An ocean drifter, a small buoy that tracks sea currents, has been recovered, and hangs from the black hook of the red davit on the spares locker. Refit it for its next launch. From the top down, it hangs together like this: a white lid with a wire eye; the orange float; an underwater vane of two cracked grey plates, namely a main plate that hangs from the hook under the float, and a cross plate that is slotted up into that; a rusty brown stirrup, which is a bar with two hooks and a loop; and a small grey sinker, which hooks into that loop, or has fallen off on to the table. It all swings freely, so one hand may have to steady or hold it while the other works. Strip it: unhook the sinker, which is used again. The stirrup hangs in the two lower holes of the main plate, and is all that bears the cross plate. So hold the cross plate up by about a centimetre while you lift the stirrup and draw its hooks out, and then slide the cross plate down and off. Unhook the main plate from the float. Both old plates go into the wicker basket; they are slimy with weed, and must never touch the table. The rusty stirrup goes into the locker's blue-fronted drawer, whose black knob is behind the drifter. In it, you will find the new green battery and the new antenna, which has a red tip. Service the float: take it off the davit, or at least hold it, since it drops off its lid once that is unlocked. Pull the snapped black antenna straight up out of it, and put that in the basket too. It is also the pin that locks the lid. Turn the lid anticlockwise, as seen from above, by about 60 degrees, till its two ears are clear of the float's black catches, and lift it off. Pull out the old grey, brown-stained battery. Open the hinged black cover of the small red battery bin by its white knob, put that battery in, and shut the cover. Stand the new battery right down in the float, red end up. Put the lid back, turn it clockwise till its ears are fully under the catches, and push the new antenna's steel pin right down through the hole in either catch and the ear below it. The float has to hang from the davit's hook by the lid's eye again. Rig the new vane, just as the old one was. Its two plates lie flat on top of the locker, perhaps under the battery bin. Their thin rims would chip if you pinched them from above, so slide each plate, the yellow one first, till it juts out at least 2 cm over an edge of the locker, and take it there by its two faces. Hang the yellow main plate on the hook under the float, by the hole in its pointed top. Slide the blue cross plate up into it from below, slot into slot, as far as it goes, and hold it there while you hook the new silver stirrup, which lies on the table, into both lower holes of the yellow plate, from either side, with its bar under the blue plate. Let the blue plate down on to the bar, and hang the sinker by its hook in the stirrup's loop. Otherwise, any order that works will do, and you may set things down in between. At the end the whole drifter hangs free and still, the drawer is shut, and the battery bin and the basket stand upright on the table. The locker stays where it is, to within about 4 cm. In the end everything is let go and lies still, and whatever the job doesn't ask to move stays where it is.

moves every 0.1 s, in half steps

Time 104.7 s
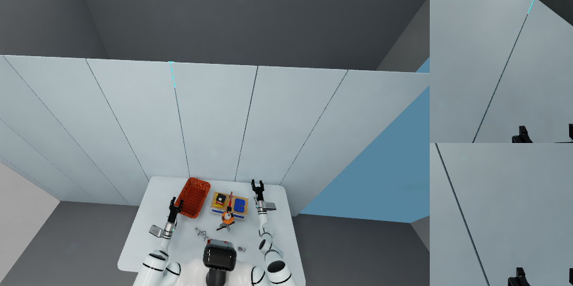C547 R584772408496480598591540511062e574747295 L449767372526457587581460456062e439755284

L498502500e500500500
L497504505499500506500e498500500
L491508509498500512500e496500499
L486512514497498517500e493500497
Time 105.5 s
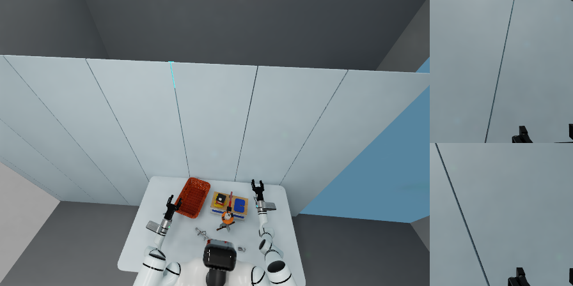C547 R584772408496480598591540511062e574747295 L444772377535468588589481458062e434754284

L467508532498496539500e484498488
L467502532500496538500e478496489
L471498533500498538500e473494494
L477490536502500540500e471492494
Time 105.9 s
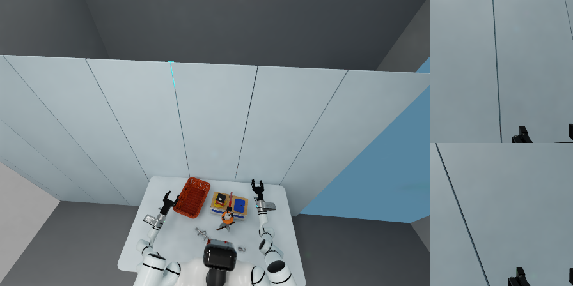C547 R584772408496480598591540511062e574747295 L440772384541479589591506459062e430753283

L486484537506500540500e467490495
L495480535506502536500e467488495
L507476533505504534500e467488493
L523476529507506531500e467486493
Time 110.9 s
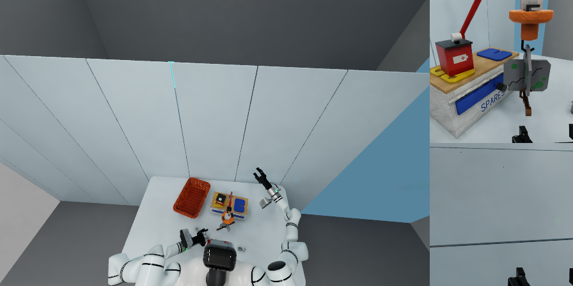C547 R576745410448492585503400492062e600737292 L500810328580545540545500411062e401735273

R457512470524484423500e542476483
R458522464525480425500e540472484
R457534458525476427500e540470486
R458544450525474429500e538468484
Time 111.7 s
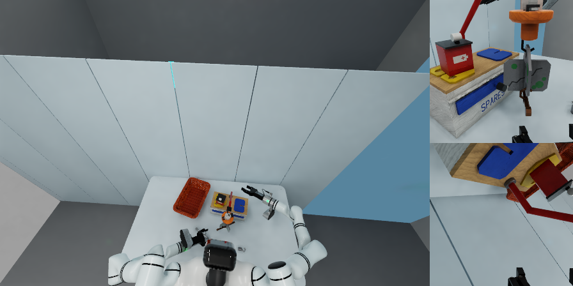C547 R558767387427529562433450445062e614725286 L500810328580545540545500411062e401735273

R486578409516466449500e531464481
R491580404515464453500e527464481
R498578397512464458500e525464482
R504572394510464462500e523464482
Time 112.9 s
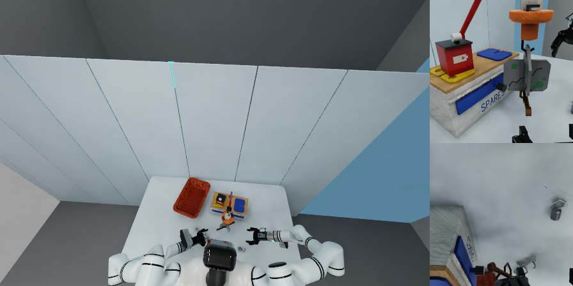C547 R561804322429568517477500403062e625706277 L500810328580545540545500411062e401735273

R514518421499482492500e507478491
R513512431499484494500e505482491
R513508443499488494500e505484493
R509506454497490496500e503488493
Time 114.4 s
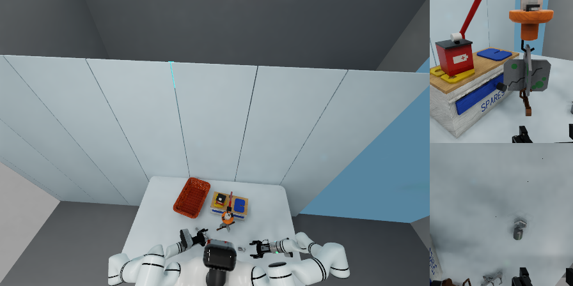C547 R563811307431572507490500401046e625705276 L500810328580545540545500411062e401735273

R470560517500498502483
R466560516
R466564517
R466560516e469570509
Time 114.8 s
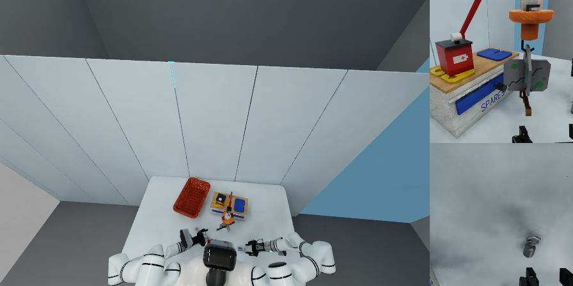C547 R559823311431572507490500401037e621717279 L500810328580545540545500411062e401735273

R468550513e468562505
R470544505
R476538502
R481524505500498502500
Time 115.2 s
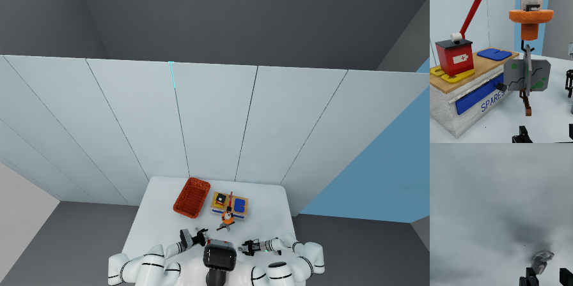C547 R555832312431572507490500400037e616726280 L500810328580545540545500411062e401735273

R481516505
R482514503
R484514502
R490510502
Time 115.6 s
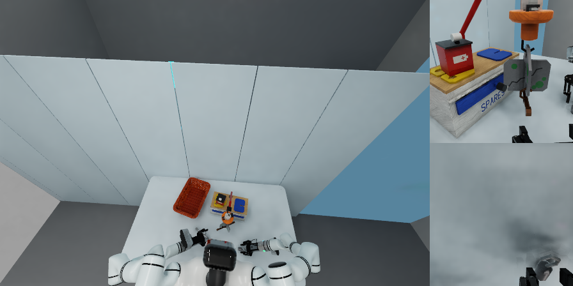C547 R553835313431572507490500400037e613729281 L500810328580545540545500411062e401735273

R488508502
R488510500
R486510500
R486512502
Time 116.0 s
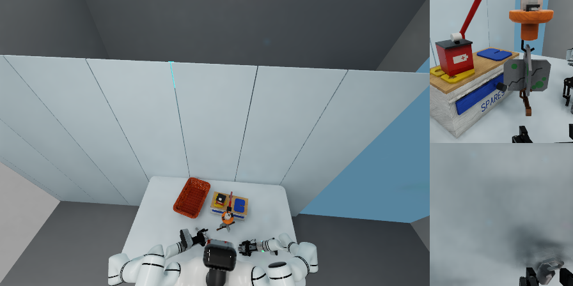C547 R551837313431572507490500400037e612731282 L500810328580545540545500411062e401735273

R490508502500498500463e491514495
R494502501500498500464e495508493
R495500495500498500476
R497502494500498500482
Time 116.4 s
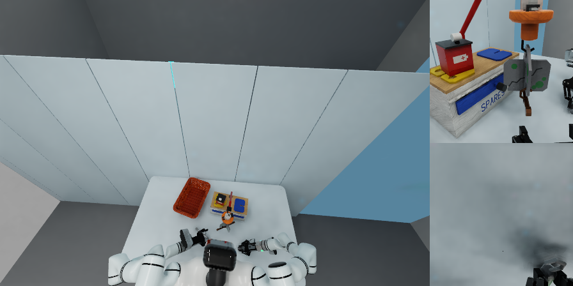C547 R550837313431572506491500400018e611732281 L500810328580545540545500411062e401735273

R499502496500500500482
R500502498500500500482
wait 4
R502480500502500498490
R502458502505500495490
R512464510519496489490
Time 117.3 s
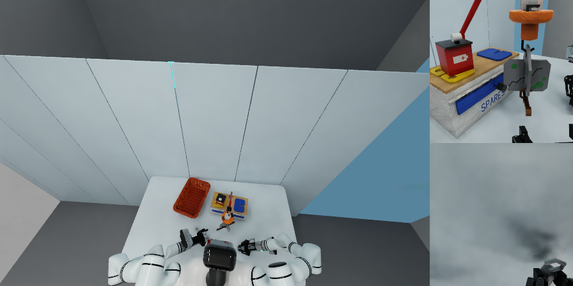C547 R550833314432573508492504400019e615728279 L500810328580545540545500411062e401735273

R521484517529496481490
R521494515533496479490
R518494513531496481490
R519494515531496481490
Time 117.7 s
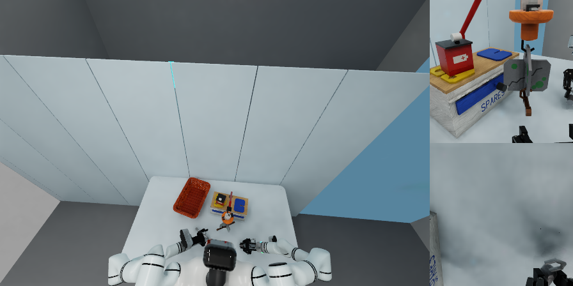C547 R554831317443578524498528404019e620723273 L500810328580545540545500411062e401735273

R518494513531498481490
R516494512531498481490
R516496512531496479490
R514496514531496481490
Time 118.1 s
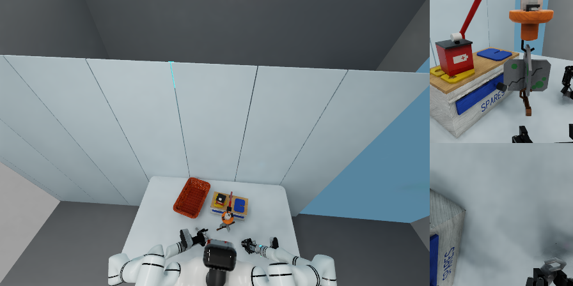C547 R557831320454579541507549413019e621722267 L500810328580545540545500411062e401735273

R513494518533496481490
R510496513527498480490
R506496511523496478490
R509494521514494472490
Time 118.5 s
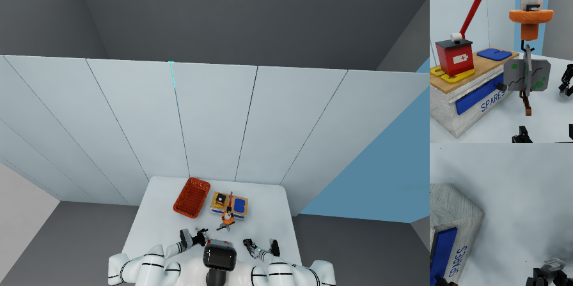C547 R560831322465577553520561423019e619724265 L500810328580545540545500411062e401735273

R512496524507494467490
R511492531505492465490e487502571
R509492533505492465490e481514546
R502498516499494468490
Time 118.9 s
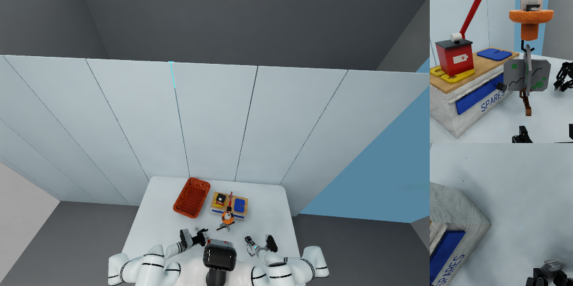C547 R564831326484583553540555427019e617726278 L500810328580545540545500411062e401735273

R502498516499494466490
R503498518501492465490
R501498518501492467490e460542516
R502500516501492465490e457548507
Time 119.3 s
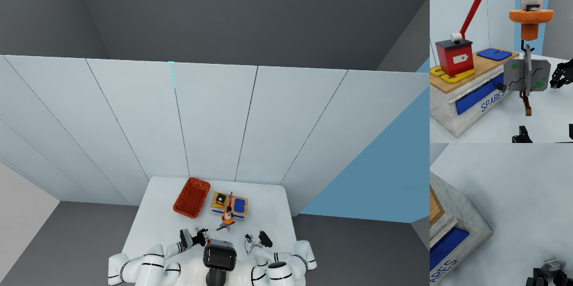C547 R567830330503584554558542430019e609732284 L500810328580545540545500411062e401735273

R504502512501494465490
R504504510501492465490
R501500516501490465490
R502500516499492466490e446544492
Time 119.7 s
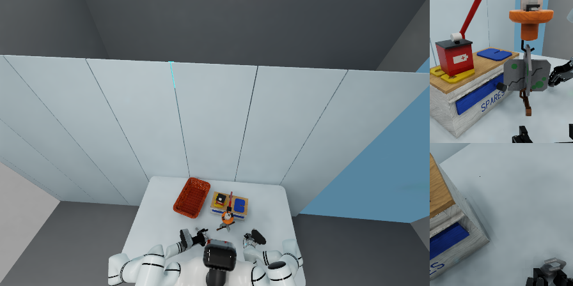C547 R570831332523581554572524435019e598740288 L500810328580545540545500411062e401735273

R501500516499490468490e449542482
R505504505497496470490
R507504507495496468490
R502512516502494471490
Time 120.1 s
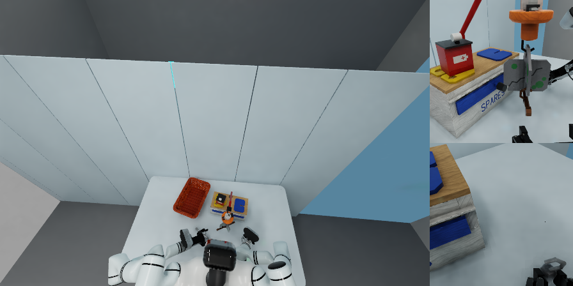C547 R573831335539574554578505438019e588747286 L500810328580545540545500411062e401735273

R501526518508492474490e442534469
R498530511504494487490e461530456
R495534495
R499518496500502500522
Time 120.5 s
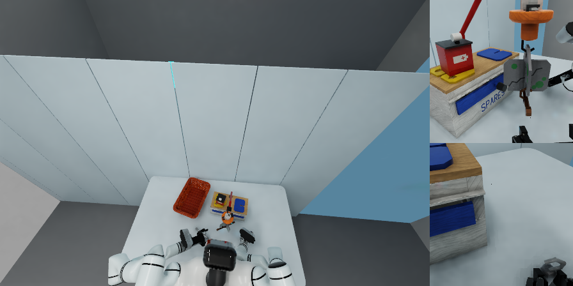C547 R574836337543569558580500440019e581751282 L500810328580545540545500411062e401735273

R498506498500502500522
R495502497500500502519
hold
hold
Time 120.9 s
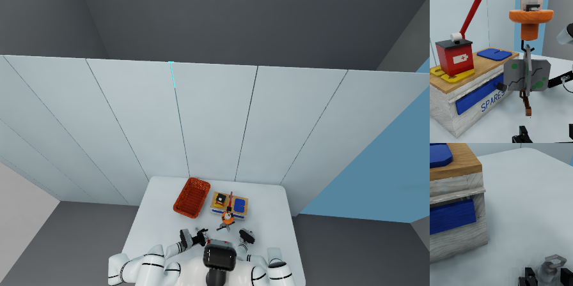C547 R573837336543569558580500440039e581752282 L500810328580545540545500411062e401735273

hold
hold
R497472494492504501500
R494442489484508501500
R493440495478510503500e513490516
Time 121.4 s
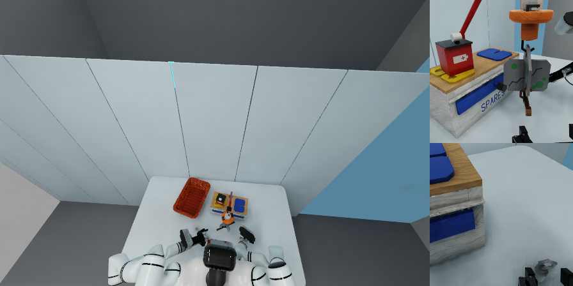C547 R572830335545574550578495437039e583750283 L500810328580545540545500411062e401735273

R493456495473510506500e510488523
R491474495486494514487
R488482500501476520487
R501490496511470517491
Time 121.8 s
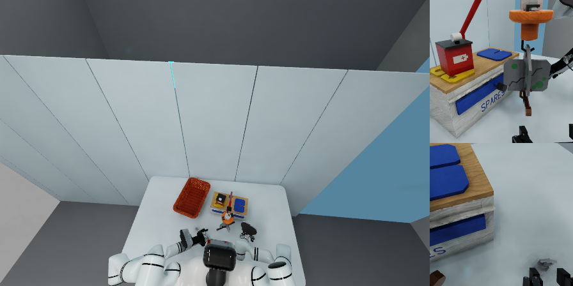C547 R569825334532582548583500444028e591747283 L500810328580545540545500411062e401735273

R506490497518472513500
R501492496522474509500
R501490496525474504500e543490424
R495488497526474500500e525498415
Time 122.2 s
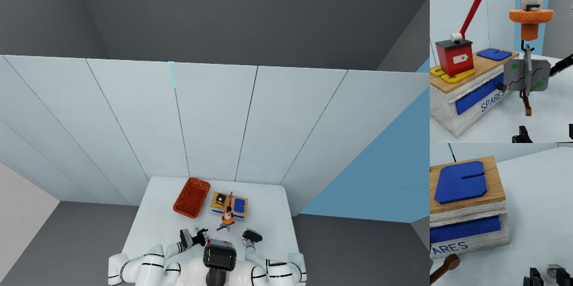C547 R567822335516573567592513464027e602743273 L500810328580545540545500411062e401735273

R496490486526478496500
R487486484520480487500
R482480487515484479500
R474476490510484484500e482512452
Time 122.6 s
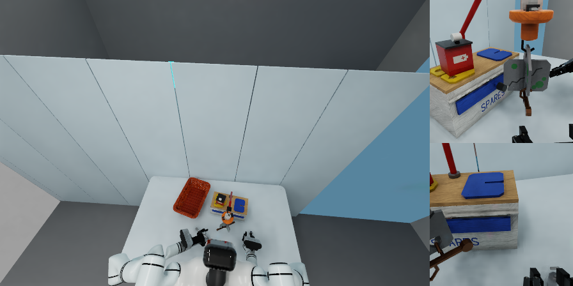C547 R565819332512562577598507479027e602744264 L500810328580545540545500411062e401735273

R472478488506482489500e494502450
R470478487505476493500
R464476488507470495500
R454468491508466497500e522478462
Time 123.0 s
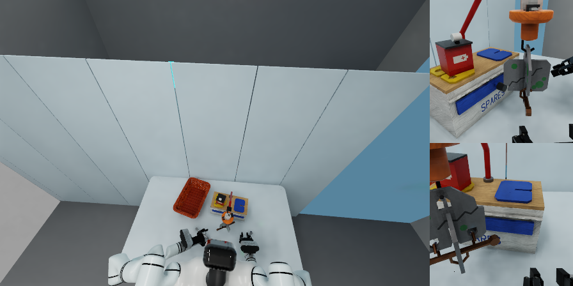C547 R557814331499558582600503498027e603743257 L500810328580545540545500411062e401735273

R446466490508466497500
R461476494506478499500
R457478495504480499500e504492477
R449474496506478499500e504492471
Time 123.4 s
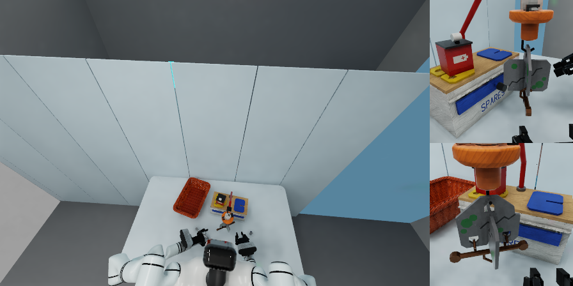C547 R547808330485554583599502517027e605741252 L500810328580545540545500411062e401735273

R450474494506478501500
R475486496502488500500
R478486499502488500500e498494476
R474486500504488499500e495494466
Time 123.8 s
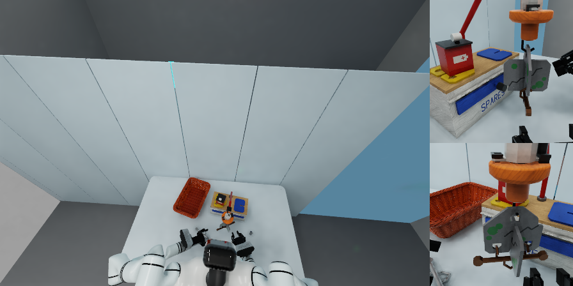C547 R540804330476552582596501527027e606739249 L500810328580545540545500411062e401735273

R475488494502490500500
R479490495502492500500
R482490499502492502500e494496475
R484492499502492500500e491496467
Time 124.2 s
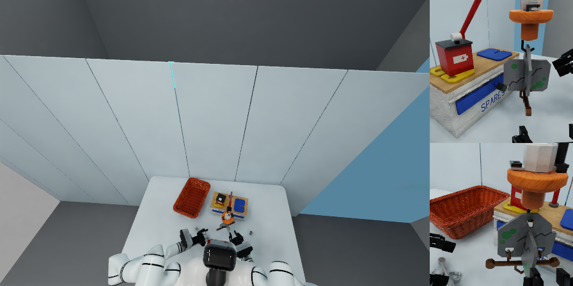C547 R536802329471550581594500533027e605739245 L500810328580545540545500411062e401735273

R487494496500496500500
R483492497500494502500
R486492500502494502500e490498473
R492496501e484498464
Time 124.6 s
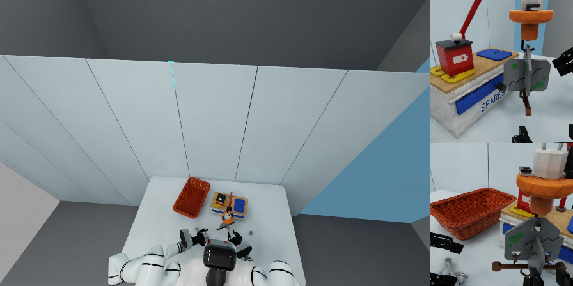C547 R534801329468549581593500537027e604738242 L500810328580545540545500411062e401735273

R495500497
R497500496
hold
hold
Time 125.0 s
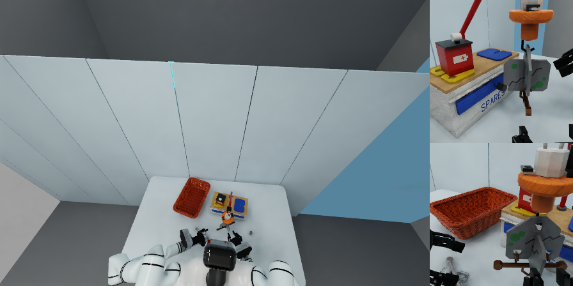C547 R534801328468550581593500537027e603738239 L500810328580545540545500411062e401735274

hold
R491510520 L521504519495506507468
R484522539 L541510540492514511468
R482522539 L548502545496518511479
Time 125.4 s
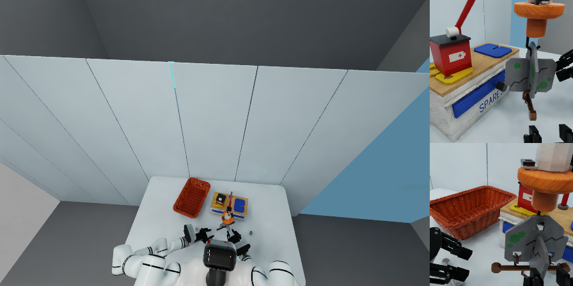C547 R532804333468550581593500536027e601741242 L505811332579550534541498409033e403735283

R483516531e473524508 L548514537499512508495
R484516529e472520502 L555528530501506504500
R489514518 L547522517
R491506506 L538512510
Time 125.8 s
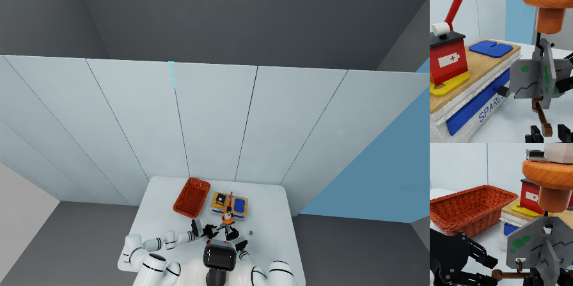C547 R530807337468550581593500537027e597744243 L513815338579553531537499407031e409737293

R496500503 L530514509
R498500500500500498473 L521510505500500498469
R498500500500500498473 L510502500500500498469
R496498501500500500485 L504498499500500500482
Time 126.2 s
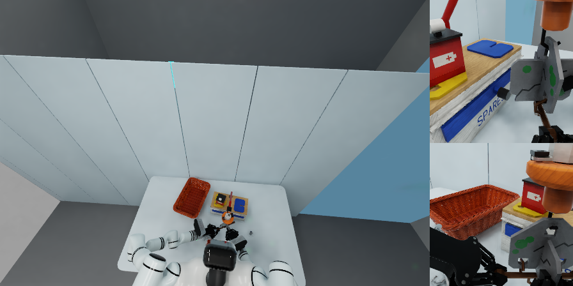C547 R530807337468550581593500537005e597744243 L516817339579552531537499407010e413739294

L502500500500500500491
L502500500500500500491
L500500500500500500491
R500488500 L502492500
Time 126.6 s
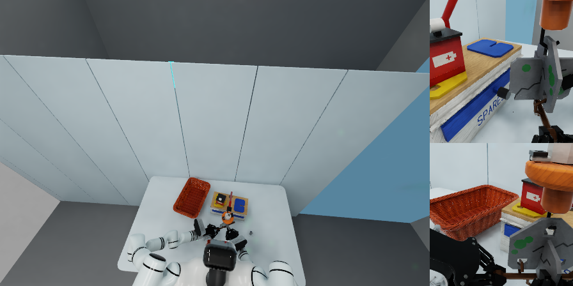C547 R530807338468550581593500537005e597744244 L516817339579553531537499407010e413739294

R500476500 L500486500
R500482500 L497486507
R500496498e494498487 L494492511
Re491500483 L493494519
